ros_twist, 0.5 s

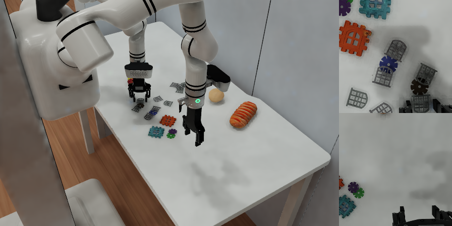R 291 -247 122, 1 0 -100, 0 -100 0, 54. L 298 135 13, 0 0 -100, -85 53 0, 43. Camera -185 -890 909, 39 65 -65, 86 -52 0

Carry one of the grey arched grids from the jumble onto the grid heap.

right_twist: {linear: {x: 0.000, y: 0.000, z: 0.000}, angular: {x: 0.00, y: 0.00, z: 0.00}}
right_gripper: {position: 0.054}
left_twist: {linear: {x: 0.000, y: 0.000, z: -0.001}, angular: {x: 0.00, y: 0.00, z: -0.01}}
left_gripper: {position: 0.022}
